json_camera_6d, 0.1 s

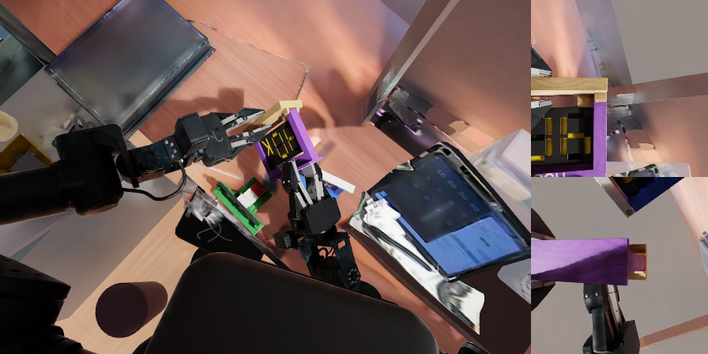R 61 -21 691, -31 -94 -10, -76 32 -57, 34. L -11 -99 700, 87 -37 33, 41 91 -4, 22. Camera 853, 0 -20 -98
{"right": {"position": [0.061, -0.021, 0.691], "rotation": [-0.569, 0.100, 0.816, -0.759, 0.316, -0.569], "gripper": 0.034}, "left": {"position": [-0.011, -0.099, 0.700], "rotation": [0.290, -0.171, -0.942, 0.406, 0.913, -0.040], "gripper": 0.022}}

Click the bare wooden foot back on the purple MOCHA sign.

{"right": {"position": [0.061, -0.021, 0.691], "rotation": [-0.569, 0.100, 0.816, -0.759, 0.317, -0.569], "gripper": 0.000}, "left": {"position": [-0.011, -0.100, 0.701], "rotation": [0.289, -0.170, -0.942, 0.406, 0.913, -0.040], "gripper": 0.000}}
